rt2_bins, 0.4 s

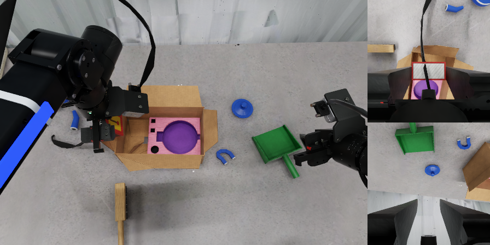R 282 -308 251, 57 10 -82, -16 99 1, 34. L 378 119 229, 10 9 -99, 99 1 10, 52. Camera 139 -20 740, 38 -6 -92, -12 -99 1

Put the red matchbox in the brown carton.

0 128 128 128 128 128 128 157 153 106 70 177 145 109 131
